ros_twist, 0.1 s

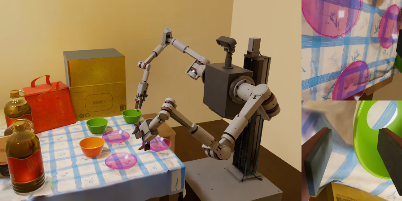R 499 -473 96, 28 7 -96, 75 61 26, 41. L 725 254 207, 19 -69 -70, 16 -68 71, 78. Base. Camera 1088 1511 905, -31 -89 -34, -94 33 0

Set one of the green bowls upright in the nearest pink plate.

right_twist: {linear: {x: 0.014, y: 0.002, z: -0.050}, angular: {x: 0.00, y: 0.00, z: 0.00}}
right_gripper: {position: 0.042}
left_twist: {linear: {x: 0.000, y: 0.000, z: 0.000}, angular: {x: 0.00, y: 0.00, z: 0.00}}
left_gripper: {position: 0.078}
cmd_vel: {linear: {x: 0.000, y: 0.000}, angular: {z: 0.00}}
